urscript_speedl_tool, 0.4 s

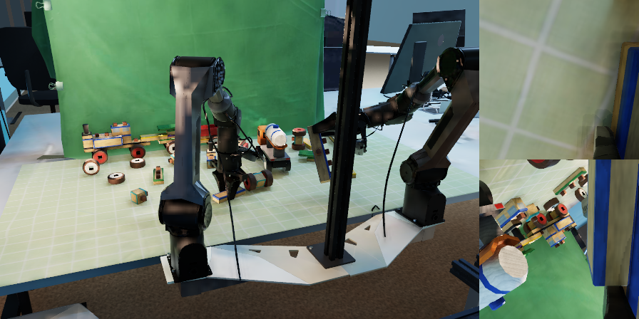R 218 316 1037, -94 30 13, -28 -54 -79, 31. L -32 484 991, 0 100 -1, 63 0 -78, 31. Camera 499, 0 36 93, 100 0 0

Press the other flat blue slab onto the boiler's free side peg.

speedl(in_tool([-0.001, 0.001, 0.001, -0.01, 0.00, 0.00]), a=5) # right
rq_move(207) # right
speedl(in_tool([-0.004, 0.012, -0.078, 0.07, -0.01, 0.12]), a=5) # left
rq_move(206) # left
